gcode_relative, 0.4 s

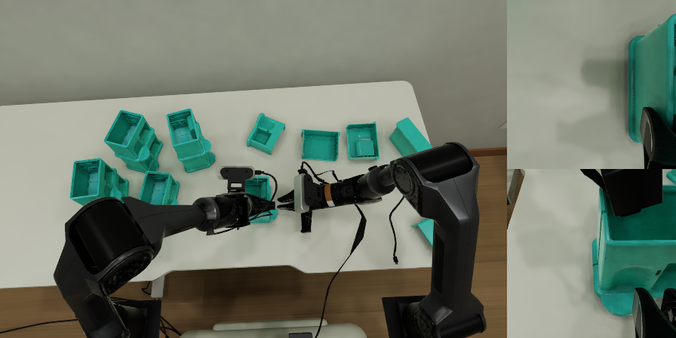R 274 -40 58, 2 86 -51, 100 -2 0, 13. L 273 63 68, 35 -1 -94, -3 -100 0, 2. Camera 25 8 852, 40 3 -91, -1 -100 -4

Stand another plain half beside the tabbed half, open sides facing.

T1 G91 G1 X0.1 Y-6.7 Z1.8 A-0.4 B0.1 C-0.1 S12.4
T2 G91 G1 X1.7 Y4.8 Z1.4 A0.0 B0.0 C0.0 S0.0
